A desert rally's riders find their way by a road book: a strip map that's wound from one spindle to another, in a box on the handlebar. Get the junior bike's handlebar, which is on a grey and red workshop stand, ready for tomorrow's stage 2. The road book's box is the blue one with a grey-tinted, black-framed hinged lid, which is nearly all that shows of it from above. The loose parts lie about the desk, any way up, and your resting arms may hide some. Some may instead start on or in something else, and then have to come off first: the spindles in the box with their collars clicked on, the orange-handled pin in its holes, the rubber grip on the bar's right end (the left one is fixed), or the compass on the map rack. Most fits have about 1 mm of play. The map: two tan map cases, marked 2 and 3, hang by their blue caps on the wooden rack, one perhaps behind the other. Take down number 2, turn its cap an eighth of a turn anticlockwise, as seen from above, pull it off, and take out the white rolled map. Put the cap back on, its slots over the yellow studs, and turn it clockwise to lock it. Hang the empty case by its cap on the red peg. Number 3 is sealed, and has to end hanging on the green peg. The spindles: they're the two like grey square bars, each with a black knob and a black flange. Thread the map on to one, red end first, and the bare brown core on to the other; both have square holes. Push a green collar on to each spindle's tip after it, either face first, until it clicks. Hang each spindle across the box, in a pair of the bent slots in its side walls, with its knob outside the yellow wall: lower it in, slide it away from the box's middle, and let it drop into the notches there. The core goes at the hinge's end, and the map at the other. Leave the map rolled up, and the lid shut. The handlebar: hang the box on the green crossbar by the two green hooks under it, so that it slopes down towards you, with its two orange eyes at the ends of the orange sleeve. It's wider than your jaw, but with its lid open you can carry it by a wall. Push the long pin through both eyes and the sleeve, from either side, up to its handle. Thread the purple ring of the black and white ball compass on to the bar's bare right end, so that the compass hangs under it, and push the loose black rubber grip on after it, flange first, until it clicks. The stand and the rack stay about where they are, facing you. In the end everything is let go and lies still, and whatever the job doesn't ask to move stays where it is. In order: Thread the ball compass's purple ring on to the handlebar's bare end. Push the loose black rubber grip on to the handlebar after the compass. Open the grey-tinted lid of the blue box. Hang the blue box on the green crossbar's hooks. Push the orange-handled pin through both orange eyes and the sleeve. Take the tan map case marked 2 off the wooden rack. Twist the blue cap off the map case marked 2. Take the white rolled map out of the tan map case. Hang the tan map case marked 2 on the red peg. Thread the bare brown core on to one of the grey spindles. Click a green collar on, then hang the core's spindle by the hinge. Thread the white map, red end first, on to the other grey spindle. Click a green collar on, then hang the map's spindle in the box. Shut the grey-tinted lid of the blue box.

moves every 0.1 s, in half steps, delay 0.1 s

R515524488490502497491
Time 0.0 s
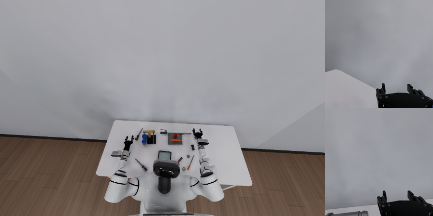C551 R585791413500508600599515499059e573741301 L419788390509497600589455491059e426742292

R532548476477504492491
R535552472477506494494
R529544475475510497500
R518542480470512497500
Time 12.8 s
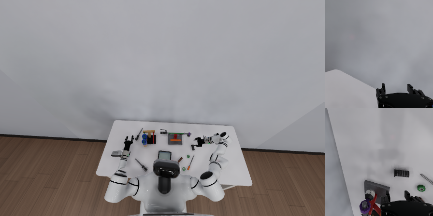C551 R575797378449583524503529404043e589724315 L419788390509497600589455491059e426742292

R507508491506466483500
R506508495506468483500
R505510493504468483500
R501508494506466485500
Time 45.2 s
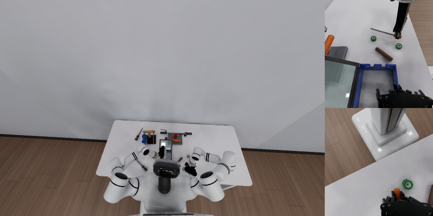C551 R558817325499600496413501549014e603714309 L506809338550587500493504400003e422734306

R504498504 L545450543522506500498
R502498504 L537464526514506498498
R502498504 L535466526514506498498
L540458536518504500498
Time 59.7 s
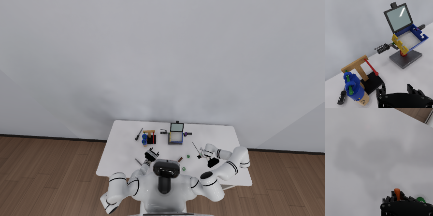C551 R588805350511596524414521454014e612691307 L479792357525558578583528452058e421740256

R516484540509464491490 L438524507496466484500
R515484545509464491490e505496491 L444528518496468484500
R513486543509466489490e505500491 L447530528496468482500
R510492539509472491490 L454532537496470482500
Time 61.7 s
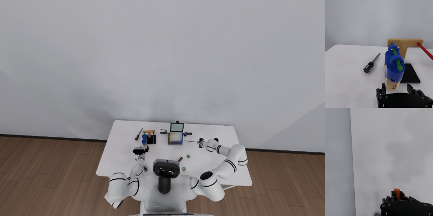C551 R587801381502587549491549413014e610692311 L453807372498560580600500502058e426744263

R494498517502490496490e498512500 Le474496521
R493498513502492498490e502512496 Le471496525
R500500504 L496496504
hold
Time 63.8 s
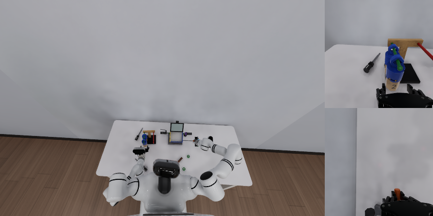C551 R577800385502587550497550414013e607697314 L453807372498560580600500502058e422743266

R426500502
R428500502
R454500501
R458500501
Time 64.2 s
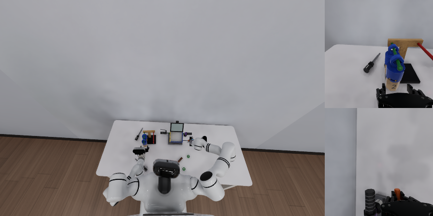C551 R564801385502586550497550414014e601701319 L453807372498560580600500502058e422743266

R458500501
R452500499
R464500498
R462500498
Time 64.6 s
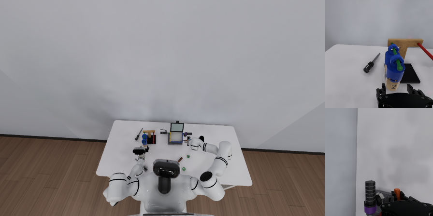C551 R560801386504586550497550414014e597703322 L453807372498560580600500502058e422743266

R460500498499496506490
R458500499499496506490
R458500499501496506490
R462500498501496506490
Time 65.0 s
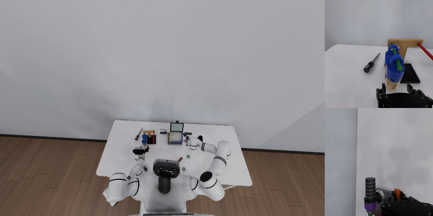C551 R557800386504586550497550414014e595704323 L453807372498560580600500502058e422743266

R461500496499496506490
R459500496498496504490
R465500496
R479502496
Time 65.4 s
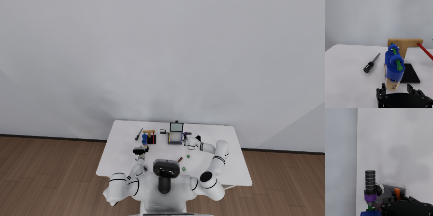C551 R552800386502586550497550414014e593705324 L453807372498560580600500502058e422743266

R490502497
R492502497
R494502497
R493502495
R493502495
R494502497
R496500496
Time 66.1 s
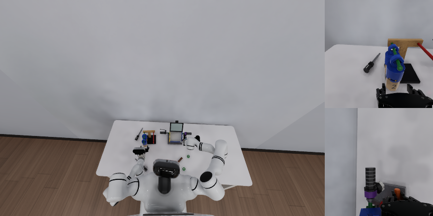C551 R551800386502586550497550414014e592705325 L453807372498560580600500502058e422743266

R498500496
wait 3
L500514516500498500500
L501526532500496500500
L506524534502496500500
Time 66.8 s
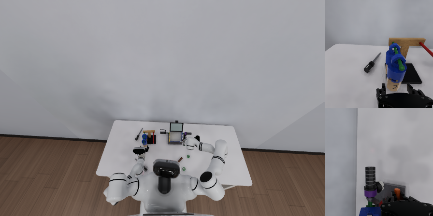C551 R550800386502586550497550414013e592705325 L452809374497561579600500504058e423743267

L511514525
L506512519e492498535
L502512518e484496538
L494510519
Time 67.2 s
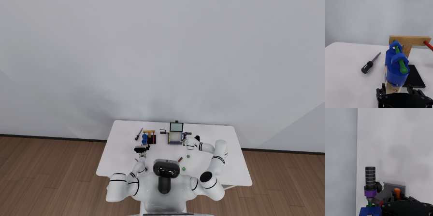C551 R550800386501586550497550414013e592705325 L454812378497560580600498505058e425745273

L496510515
L499506512
L503506512e493496525
L503508512e491494529
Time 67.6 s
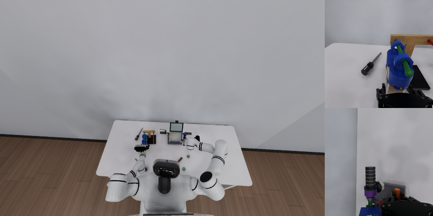C551 R550800386501586550497550414013e592705325 L453814381496560580600499505058e424744277

L498506514
L495504509500500502460
L498502502500500500460
L500500500500500498460
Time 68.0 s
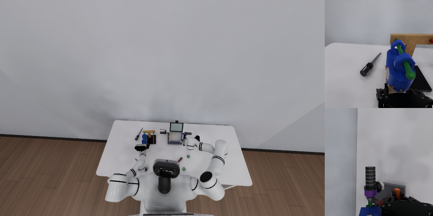C551 R550800386501586550497550414013e592705325 L453815383496560580600500505044e423744281

L500500500500500500460
L498500500500500500460
L498500500500498500460
hold
hold
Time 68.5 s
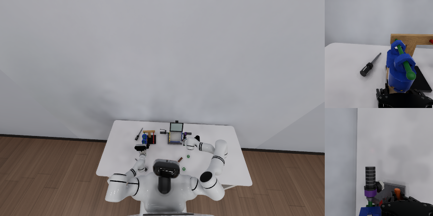C551 R550800386501586550497550414013e592705325 L453815383496560580600499505042e423744281

hold
hold
R498502500 L500496484494500501490
R494502501 L501490468490500499490
R496502500500500500514 L501492454494500497490
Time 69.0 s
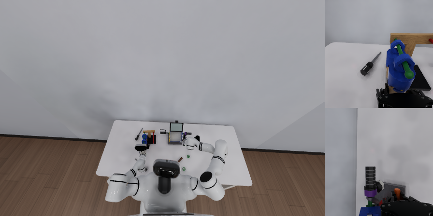C551 R550800386501586550497550414013e592705325 L453814381496562578600500505042e423744279

R498502500500500500514 L498498446
R498474484500500502511 L498504440
R506446477 L498502442
R510448481 L497502456e489496475
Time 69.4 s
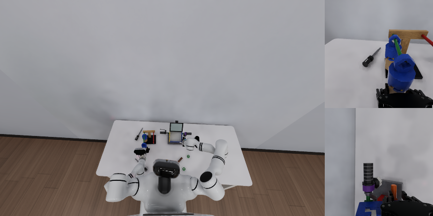C551 R547798382499587549497549413026e594703324 L454814370497563577600499505042e420743273

R521448486496502504500 L527500473500512502490e486494498
R522442478489502511500 L557494486500528504490
R525452491495504509500 L555492492500524500490
R511464491495508513500 L553492492502524500490
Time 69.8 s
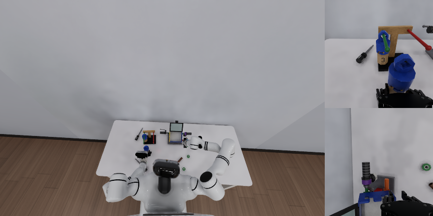C551 R548788375494590543495543410026e599695322 L461814364504564577600500494042e418742271

R491470477490508519500 L565496489502530502490
R495476487494506515500 L555494492502524500490
R481486490498510514500 L551494492500522500490
R458490484496514519500 L561496487500528502490
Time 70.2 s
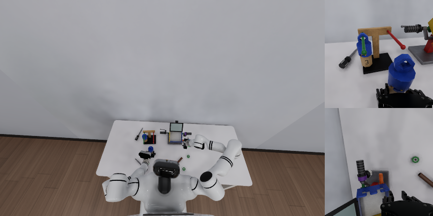C551 R544784369484591537486535407026e604690319 L471813362517563575597501478042e416741273

R454494483496510517500e496508502 L559492490502526500490
R452498485498510514500 L551494492502524500490
R444500486498512516500 L553496490500524502490
R438502485498512518500 L557496490500526502490
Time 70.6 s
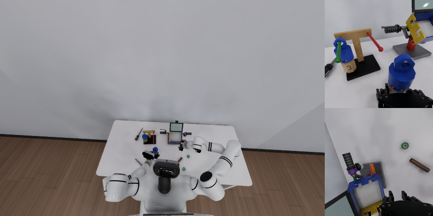C551 R533783364475590535473528408026e603693319 L482813360530563572592502461042e414740278

R438504487496512517500 L542508494500518500490e507504507
R436506487494512515500 L526522497502512500490e515508494
R434506489496512515500 L519532494500508498490
R435508493493512513500 L515524494500506500490
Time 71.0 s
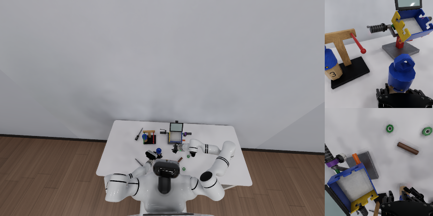C551 R519784359466588533462519409026e599701321 L490815359537563568587502450042e416741280

R433510493491512511500e456526525 L508516497
R439508498493512509500e456520523 L504512500
R462504504496506504500 L504510500
R473506507496506504500 L504504500
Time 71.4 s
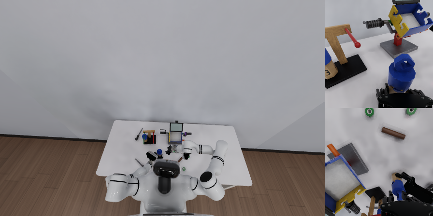C551 R507786356461587529455509411026e592707325 L491819358538563567586503449042e417742280

R473506509496508504500
R473504507498506504500
R479504508498506502500
R485504512498506500500
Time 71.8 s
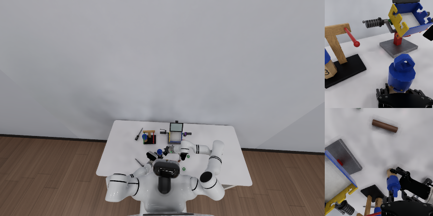C551 R500787354458587526452503412026e587710326 L491819358538563567586503449042e418742279

R487502513
R491502513502506502500
R491502513500506502500
R493504511
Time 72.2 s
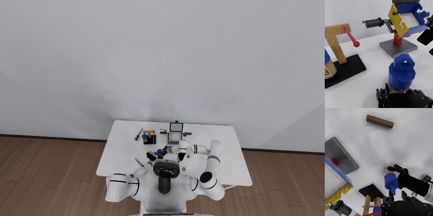C551 R496787354457587526450501413026e584711327 L491819358538563567586502449042e418742279

R491502513500504500500
R498500514 Le495496511
R504498516 Le495496511
R506498515
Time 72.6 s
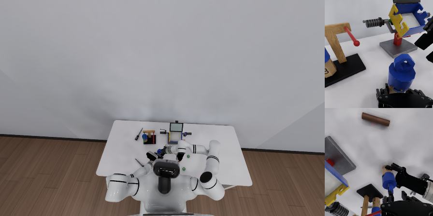C551 R494788353457587524449499414026e583712327 L491819358539563567586501449042e418742280

R506500515
R508500515
R508500515
R505500512
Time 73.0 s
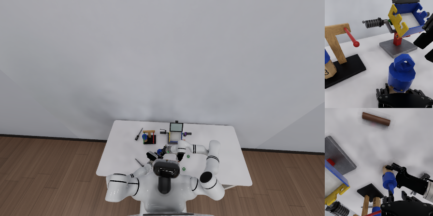C551 R494788354457587525449499414026e583712327 L491819358538563567586502449042e418742281

R505500508
R503500506
hold
hold
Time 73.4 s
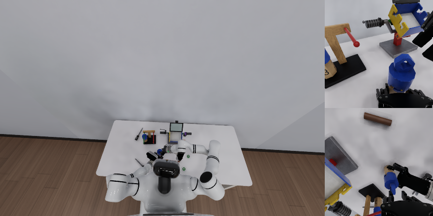C551 R495788355458587526448500415026e582712327 L491819358539563567586502449042e418741281

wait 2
R491516507502502502500
R483530512
R482536502498502502500
R484528502
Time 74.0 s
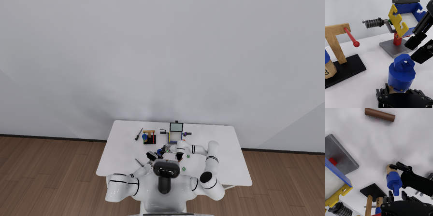C551 R494790357457586528447501415026e581714327 L491819358539563567586502449042e418741281

R488524499498500502500
R490518499
R492516497
R492514499
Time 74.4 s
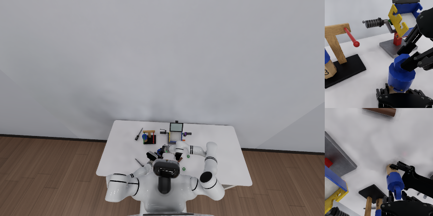C551 R491795358456586528446500416026e579717326 L491819358539563567586502449042e418741281

R492516499
R492516499
R492514497
R494508497500500502473
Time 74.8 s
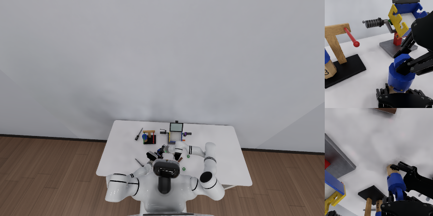C551 R490798359456586528446500416026e578718326 L491819358539563567586502449042e418741281

R497504494500500502473
R499504494498500500486
R502504496498500498489
R502502496500498498489
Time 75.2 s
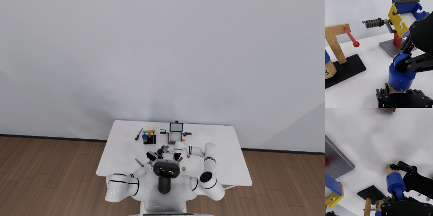C551 R489798359456585528446500416012e577719325 L491819358539563567586502449042e418741281

R502502496500498500489
R502502496
hold
hold
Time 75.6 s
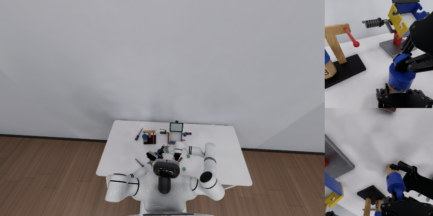C551 R489798359456585528447500415012e577719326 L491819358539563567586502449042e418741281

hold
R500502498500486500490
R500502498500470500490
R502500500498468500490
R502500502498468498490
R502500502498468498490
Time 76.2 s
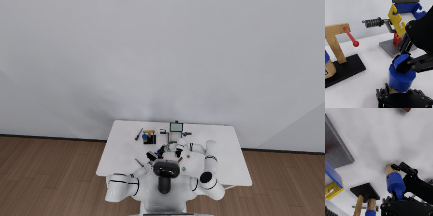C551 R489798358451585518467500406012e579713329 L491819358539563567586502449042e418741281

R502500502498468500490
R502500502498468500490
R502502502498470500490
R500502500498470498490
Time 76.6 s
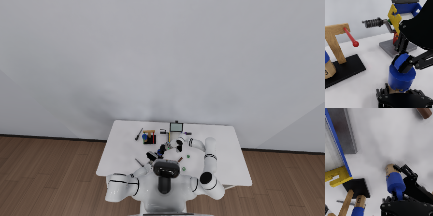C551 R489798358448585504493500400012e576710331 L491819358539563567586502448042e418741281

R500502500498468498490
R502502500500466498490
R502504500498468498490
R500488502498482498490
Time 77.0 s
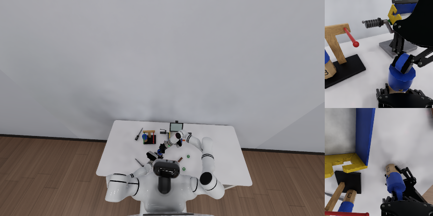C551 R489798357448585490519500402012e571710332 L491819358539563567586502449042e418741281

R500474502
R502442502
R502416502
R530436503496496502490
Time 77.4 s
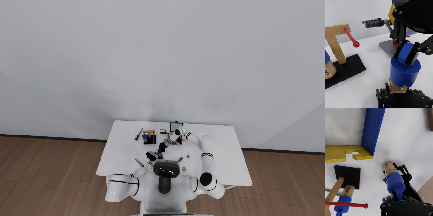C551 R489790356450586487523498403012e570707334 L491819358538563567586502449042e418741281

R557466506492496503490
R577488506486500502490
R547490505490500503490
R547490505
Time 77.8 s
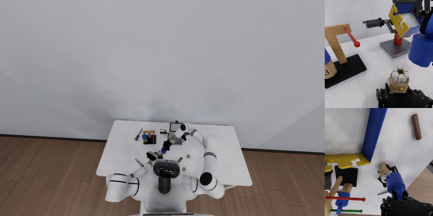C551 R499783356449584479527493404012e576703334 L491819358538563567586503449042e418741281

R557482502496500500490
R567484505
R545488507
R537488504504502500490
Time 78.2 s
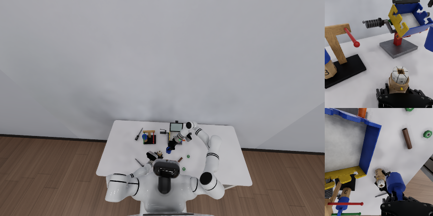C551 R510781356449583477527490404012e581702332 L491819358538563567586502449042e418741281

R532486503508502501490
R535490506510504499490
R531492507510504499490
R523490508508504499490
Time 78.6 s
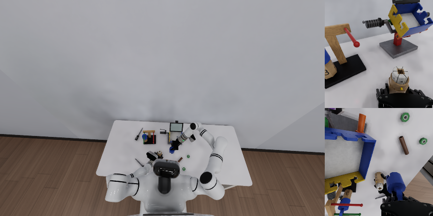C551 R517779356449584481526494404012e588700329 L491819358538563567586502449042e418741281

R517492506506504499490
R513494507506502499490e517504488
R513494507
R514496502504502500490
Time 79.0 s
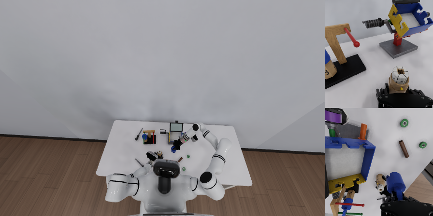C551 R521778356450585485524497403012e593700326 L491819358538563567586502449042e418741281

R514494502
R509496505
R503496506
R498496504
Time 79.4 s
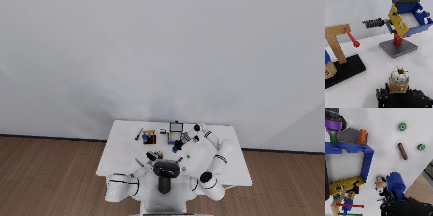C551 R523778356450586486524498403012e595699325 L491819358538563567586502449042e418741281

R498496504
R498498504
R496498504
R498498504
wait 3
L500500500500500500516
L500500500500500500516
L500500500500500500514
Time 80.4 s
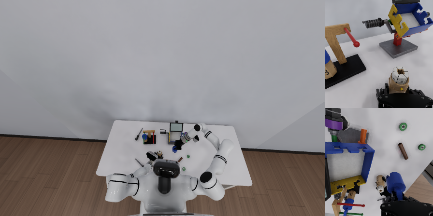C551 R523777356450586487524499403012e595699325 L491819358539563567586502449043e418741281

hold
hold
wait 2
L500484500496516502500
L502470500494532505500
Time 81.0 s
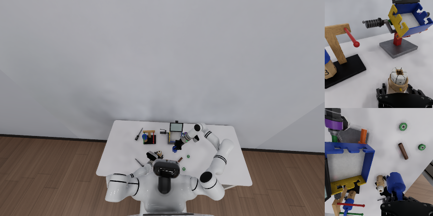C551 R523777356450586487523499403012e595699325 L492819358540564566585502447057e416740283

L495460511496536504500
L493462511497538506500
L495460511497538506500
L496458515499538506500e473416581
